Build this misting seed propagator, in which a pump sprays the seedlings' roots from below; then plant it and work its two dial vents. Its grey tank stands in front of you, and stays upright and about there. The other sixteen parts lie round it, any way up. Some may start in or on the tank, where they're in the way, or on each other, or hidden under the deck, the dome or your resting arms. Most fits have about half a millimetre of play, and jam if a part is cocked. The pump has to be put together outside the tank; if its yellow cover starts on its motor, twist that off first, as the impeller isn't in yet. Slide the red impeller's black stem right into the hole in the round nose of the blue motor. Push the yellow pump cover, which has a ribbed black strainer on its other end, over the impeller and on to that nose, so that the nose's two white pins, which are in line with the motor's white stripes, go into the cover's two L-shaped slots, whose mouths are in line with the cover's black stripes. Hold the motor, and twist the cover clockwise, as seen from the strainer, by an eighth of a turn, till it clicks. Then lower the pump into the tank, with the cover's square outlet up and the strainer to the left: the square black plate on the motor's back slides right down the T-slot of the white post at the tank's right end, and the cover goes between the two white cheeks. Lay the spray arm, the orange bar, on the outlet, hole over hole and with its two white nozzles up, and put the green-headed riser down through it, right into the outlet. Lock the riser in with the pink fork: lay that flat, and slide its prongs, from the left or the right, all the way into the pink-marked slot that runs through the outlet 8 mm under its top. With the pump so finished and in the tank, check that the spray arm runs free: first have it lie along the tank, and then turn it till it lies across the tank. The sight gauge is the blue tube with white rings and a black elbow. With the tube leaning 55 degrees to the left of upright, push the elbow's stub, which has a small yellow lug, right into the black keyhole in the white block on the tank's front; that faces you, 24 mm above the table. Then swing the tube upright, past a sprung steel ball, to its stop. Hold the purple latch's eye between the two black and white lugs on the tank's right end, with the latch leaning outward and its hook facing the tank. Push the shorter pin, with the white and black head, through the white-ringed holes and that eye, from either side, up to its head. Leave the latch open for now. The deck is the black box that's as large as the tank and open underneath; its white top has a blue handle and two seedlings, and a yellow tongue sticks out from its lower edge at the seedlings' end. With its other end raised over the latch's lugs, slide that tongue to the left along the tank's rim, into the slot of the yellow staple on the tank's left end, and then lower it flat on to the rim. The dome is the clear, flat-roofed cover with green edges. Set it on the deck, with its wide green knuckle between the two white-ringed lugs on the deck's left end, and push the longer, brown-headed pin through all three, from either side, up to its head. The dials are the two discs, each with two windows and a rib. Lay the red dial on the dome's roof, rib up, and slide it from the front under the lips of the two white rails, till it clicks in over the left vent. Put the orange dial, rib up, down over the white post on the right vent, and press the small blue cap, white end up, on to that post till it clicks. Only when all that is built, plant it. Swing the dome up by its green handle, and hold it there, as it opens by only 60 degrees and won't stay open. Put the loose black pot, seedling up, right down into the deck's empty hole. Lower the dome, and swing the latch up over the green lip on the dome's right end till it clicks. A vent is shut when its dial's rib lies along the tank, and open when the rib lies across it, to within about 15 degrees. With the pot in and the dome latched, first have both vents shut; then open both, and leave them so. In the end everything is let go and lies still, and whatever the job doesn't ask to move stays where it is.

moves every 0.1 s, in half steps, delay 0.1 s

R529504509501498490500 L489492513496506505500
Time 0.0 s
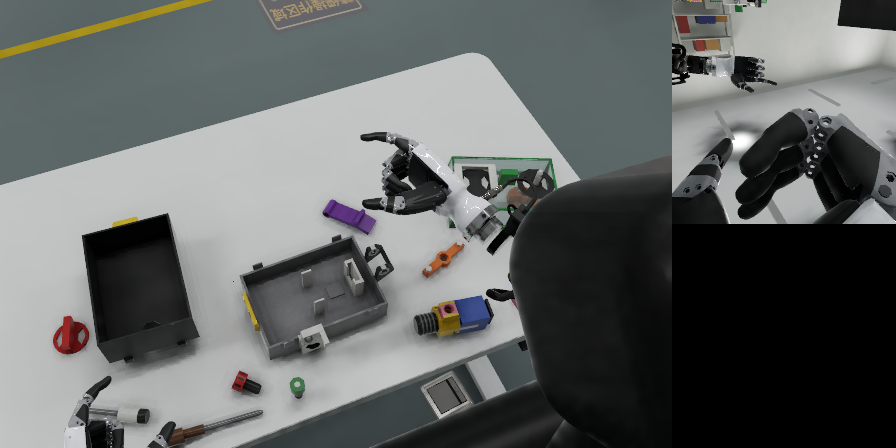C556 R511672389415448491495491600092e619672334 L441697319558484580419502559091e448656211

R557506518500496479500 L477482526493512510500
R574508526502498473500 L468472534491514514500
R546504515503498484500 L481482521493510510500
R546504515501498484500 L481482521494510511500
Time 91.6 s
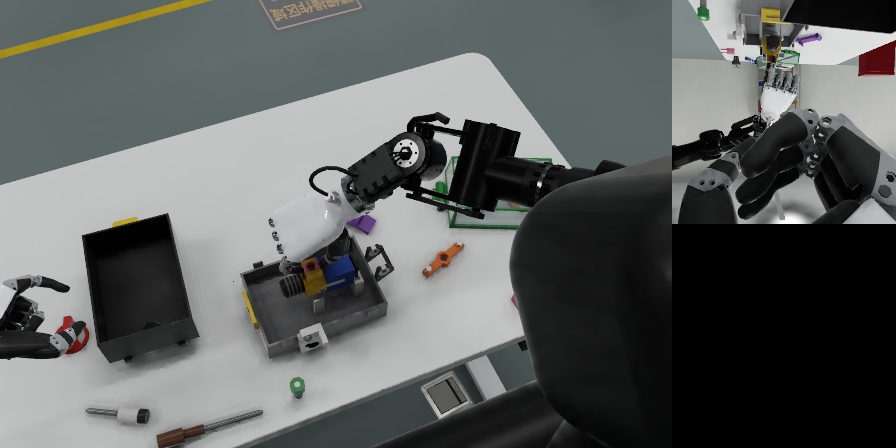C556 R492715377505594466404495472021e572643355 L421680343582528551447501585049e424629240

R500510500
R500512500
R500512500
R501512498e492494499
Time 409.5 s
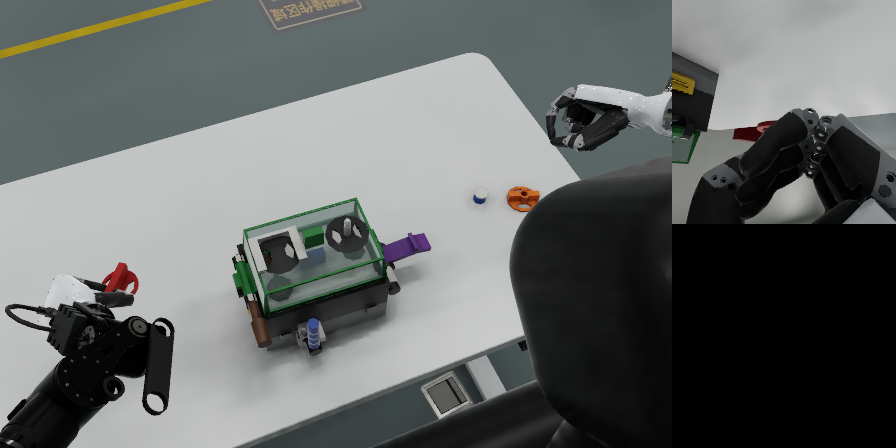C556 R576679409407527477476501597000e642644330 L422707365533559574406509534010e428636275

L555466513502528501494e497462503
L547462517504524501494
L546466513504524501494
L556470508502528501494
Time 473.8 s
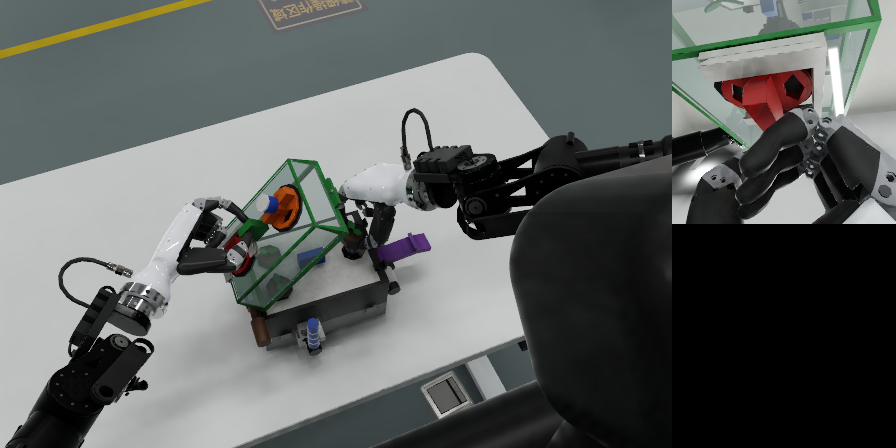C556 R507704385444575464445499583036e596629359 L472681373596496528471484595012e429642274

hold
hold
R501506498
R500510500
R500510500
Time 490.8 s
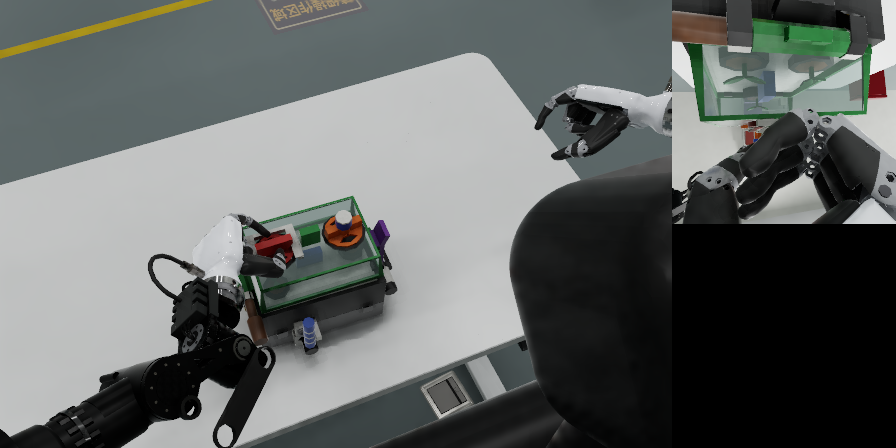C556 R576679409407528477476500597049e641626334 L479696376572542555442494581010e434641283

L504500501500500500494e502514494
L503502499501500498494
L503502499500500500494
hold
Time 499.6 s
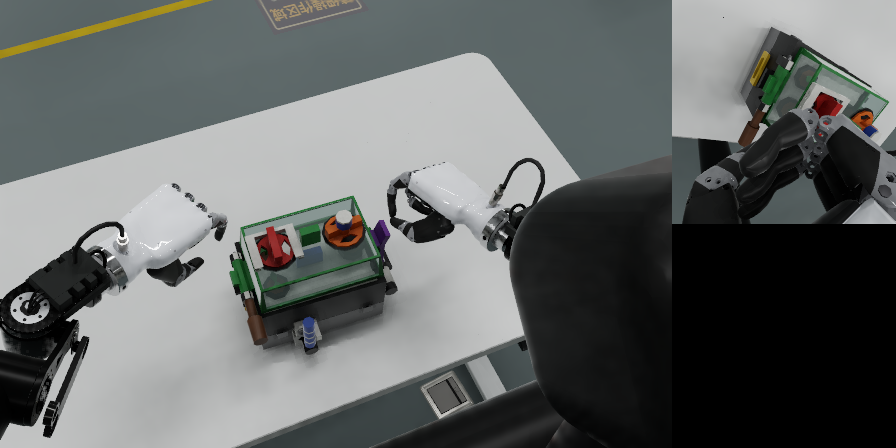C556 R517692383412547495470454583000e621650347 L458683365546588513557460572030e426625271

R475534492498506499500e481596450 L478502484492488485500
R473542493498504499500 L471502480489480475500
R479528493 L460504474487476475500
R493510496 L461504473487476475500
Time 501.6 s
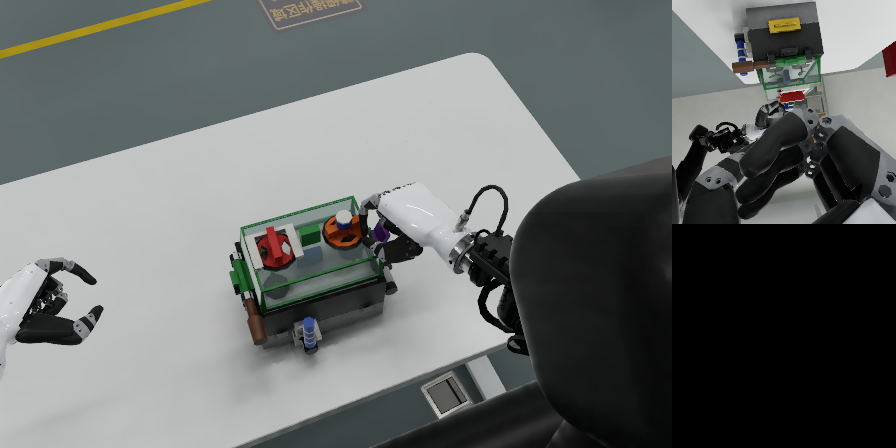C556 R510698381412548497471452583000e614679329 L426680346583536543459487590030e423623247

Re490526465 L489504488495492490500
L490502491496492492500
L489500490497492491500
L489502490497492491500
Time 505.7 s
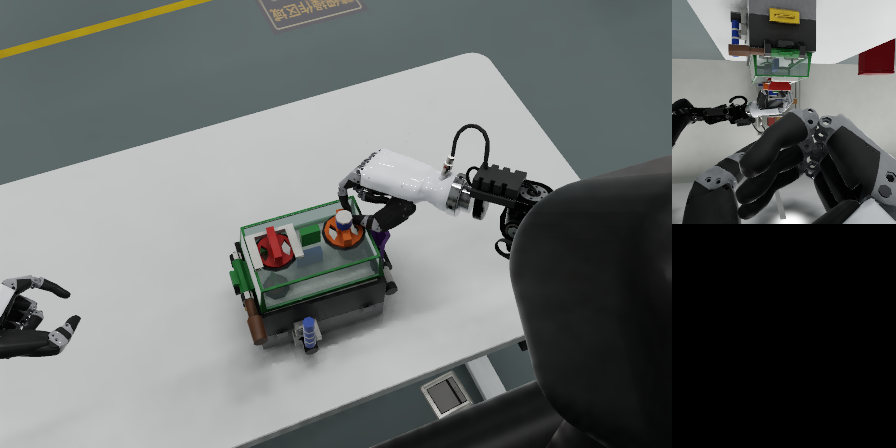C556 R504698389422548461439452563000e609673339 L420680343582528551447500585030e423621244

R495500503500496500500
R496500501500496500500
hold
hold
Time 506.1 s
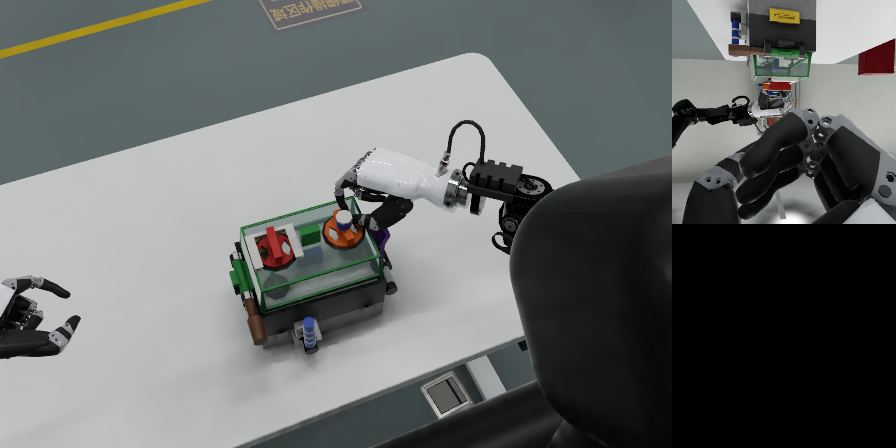C556 R503698389423548458437452561000e608672340 L420680343582528551447500585030e423621244

hold
hold
R531472514496502501500
R563444527494506500500
R579452534492510499500
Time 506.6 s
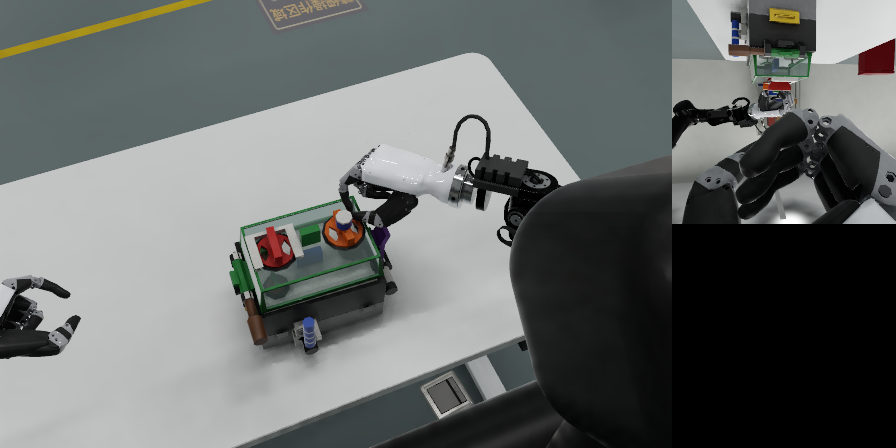C556 R509693391422546458438454564000e611671340 L420680343582528551447500585030e423621244

R576476525486512498500
R574488520484514499500
R544492512492508499500
R547496511492508499500
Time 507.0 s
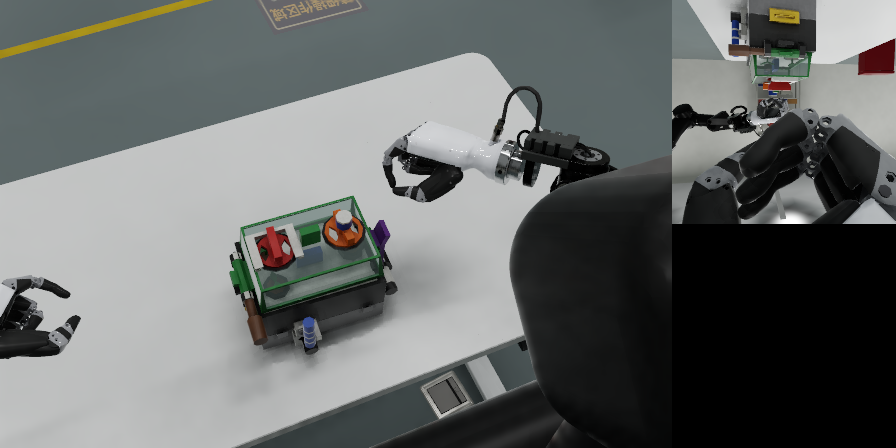C556 R522689396419543460444460572000e620667338 L420680343582528551447500585030e423621244

R559490513485510500500
R573488521484514497500
R544492512492510498500
R546492513492510499500
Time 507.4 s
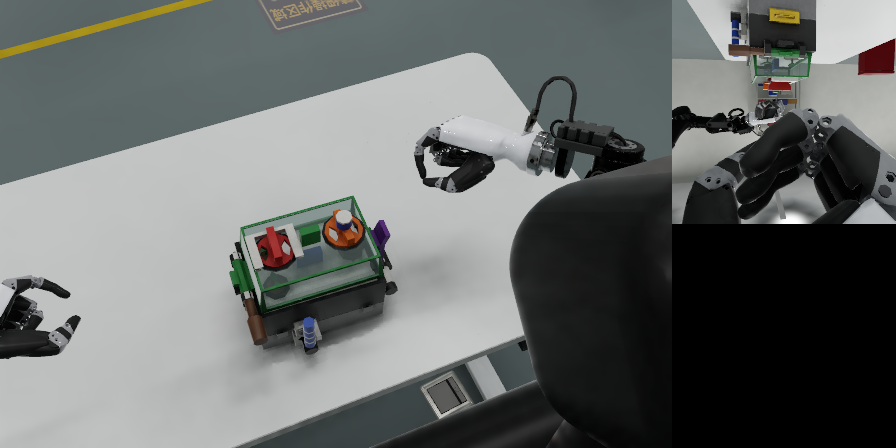C556 R532687398416540462449467579000e626664336 L420680343582528551447500585030e423621244

R559490513485510501500
R575488520484514499500
R546494513490508497500
R546494513490510497500
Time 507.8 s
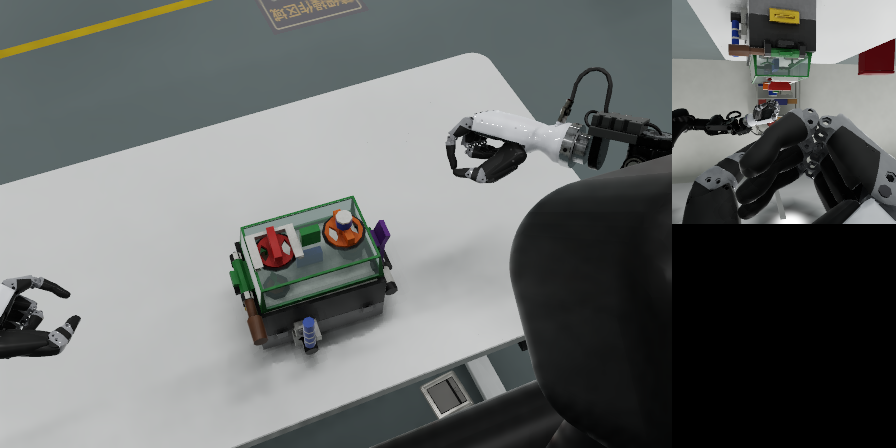C556 R543685401413536465455475586000e631661333 L420680343582528551447500585030e423621244

R560490515485512500500
R575490522485514500500
R546496513492508499500
R546494513490510499500
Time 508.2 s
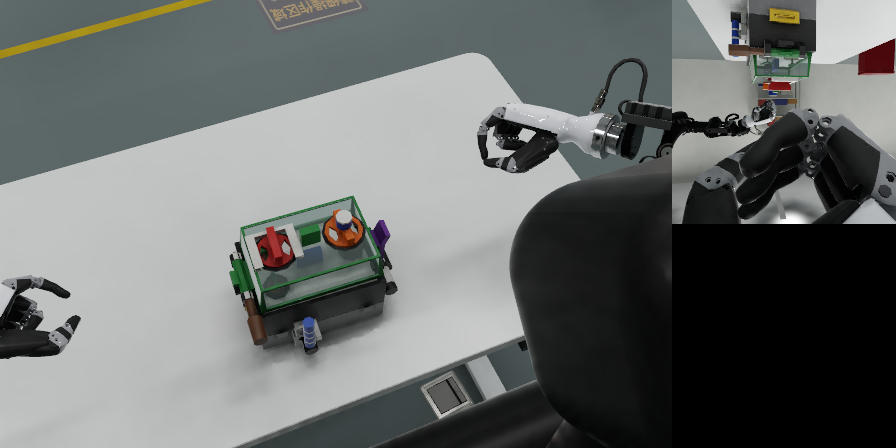C556 R554683404411533469462482591000e635657331 L420680343582528551447500585031e423621244

R559490513485512500500
R571490521486514498500
R546494513490508497500
R539494510492508498500
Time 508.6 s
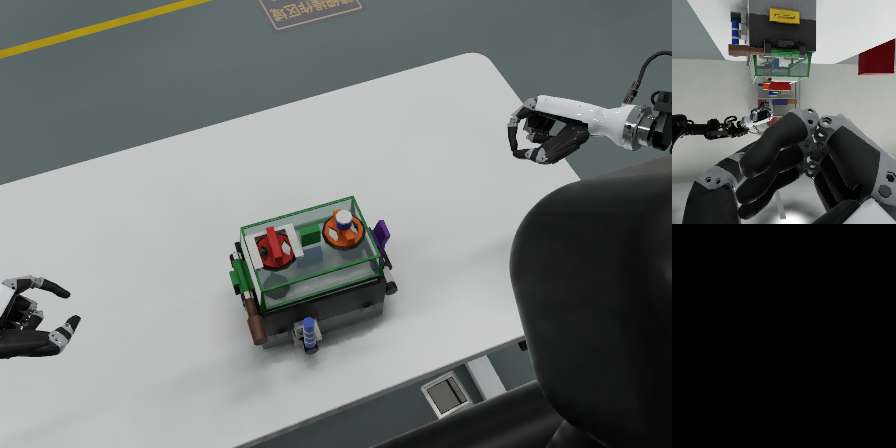C556 R564682406409530472468490594000e638654330 L420680343582528551447500585031e423621244

R537492510492508499500
R537494510492508499500
R529496507494506500500
R525498506496504499500
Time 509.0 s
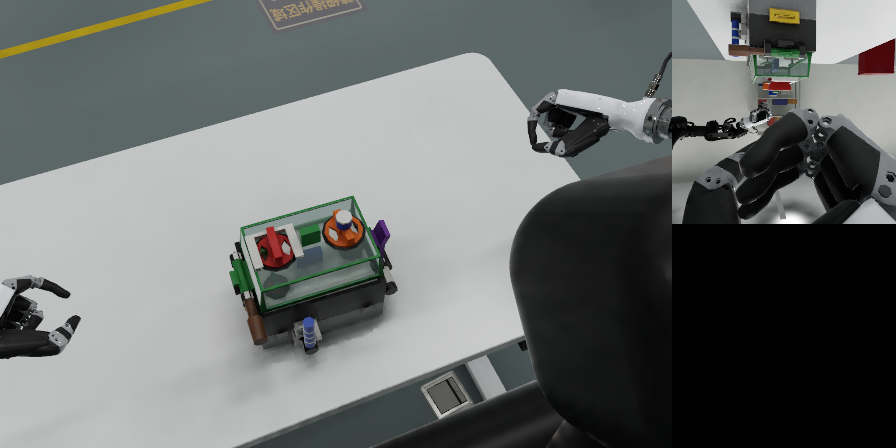C556 R571680408407528475473496596000e639651330 L420680343582528551447500585031e423621244

R520498504496502499500
R518496504496502499500
R515494505496504501500e508480501
R515496505e508478501
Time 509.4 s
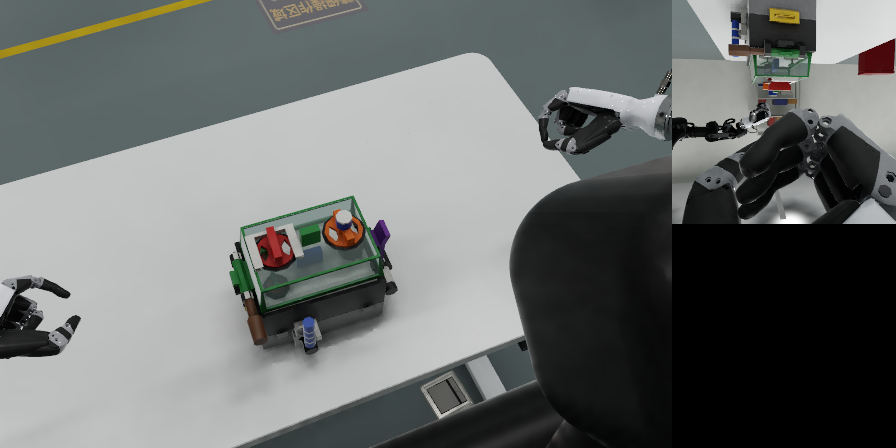C556 R574680408407528476474498597000e640650330 L420680343582528551447500585031e423621244

R517500506499504497500
R511498504
R506498502
hold
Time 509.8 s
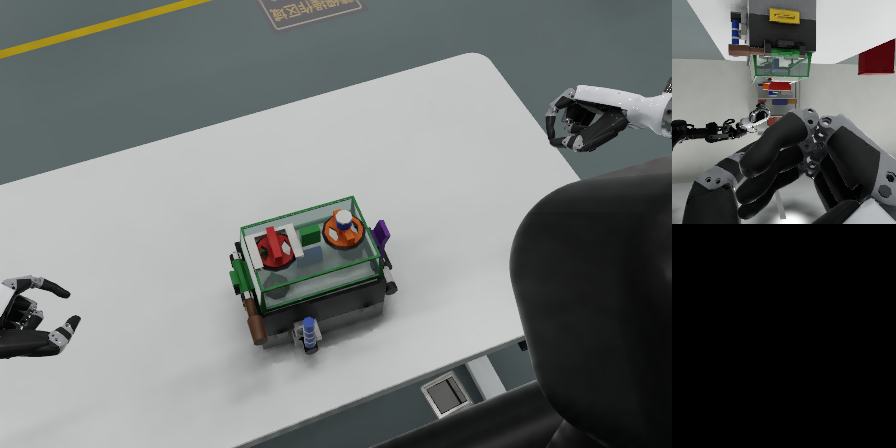C556 R576679409407528477476500597000e641648330 L420680343582528551447500585031e423621244

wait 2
R502500501500500500540
R500500500500500500540
R500500500500500500540
R500500500500500500521
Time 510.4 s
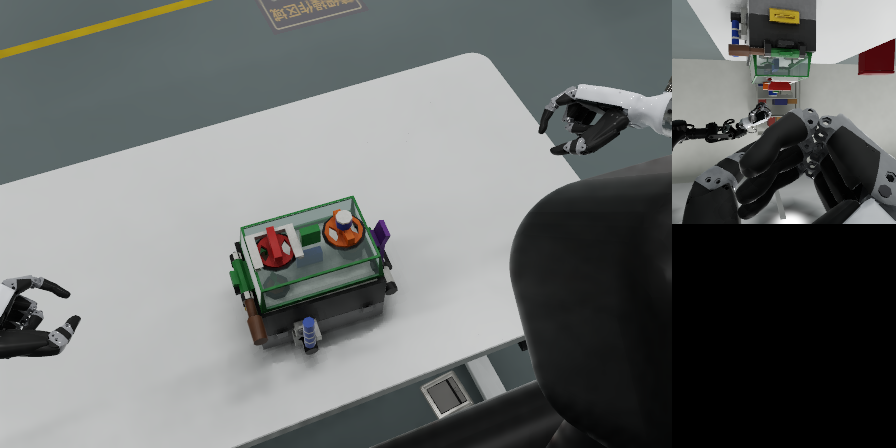C556 R576679409407528477476500597041e641647330 L420680343582528551447500585031e423621244

R500500500500500500512
R500500500500500500505
hold
hold
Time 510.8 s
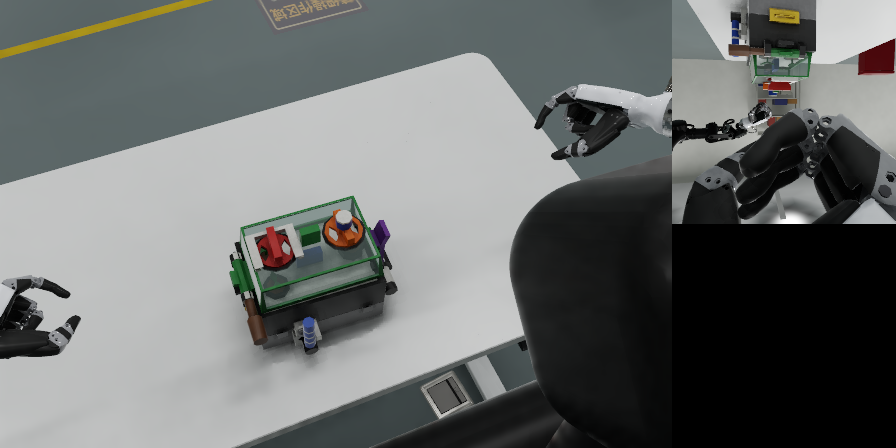C556 R576679409407528477476500597050e641647330 L420680343582528551447500585031e423621244

hold
hold
hold
hold
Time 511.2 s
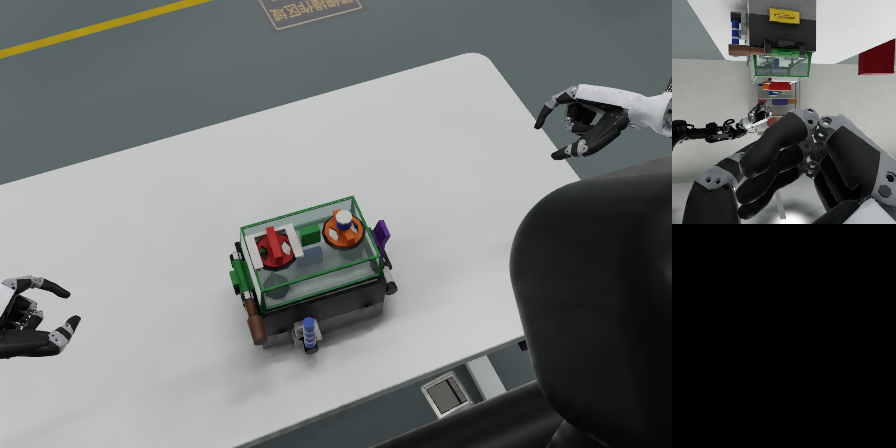C556 R576679409407528477476500597050e641647330 L420680343582528551447500585031e423621244

hold
hold
hold
hold
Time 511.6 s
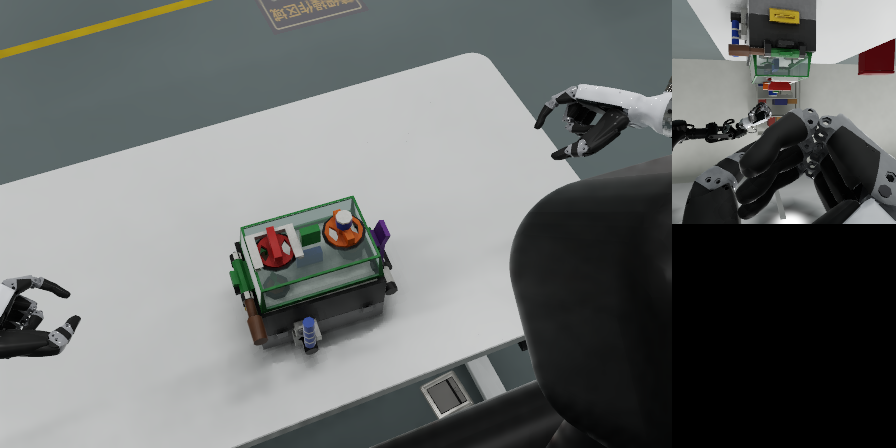C556 R576679409407528477476500597050e641647330 L420680343582528551447500585031e423621244

hold
hold
hold
hold
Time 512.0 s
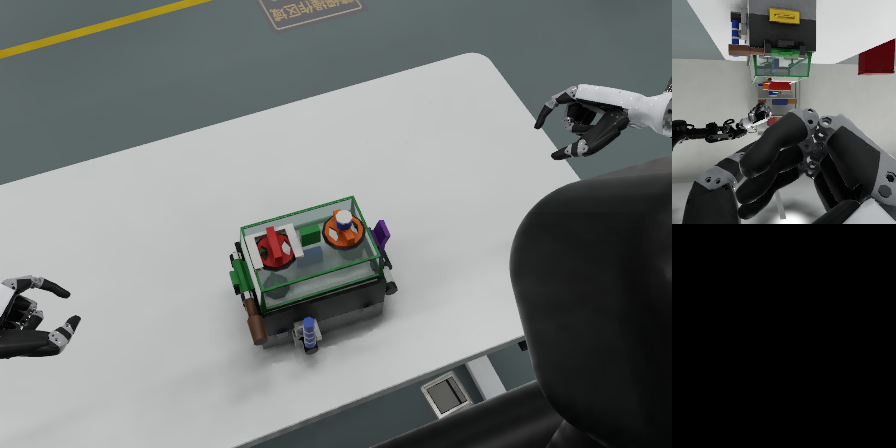C556 R576679409407528477476500597050e641647330 L420680343582528551447500585031e423621244

done
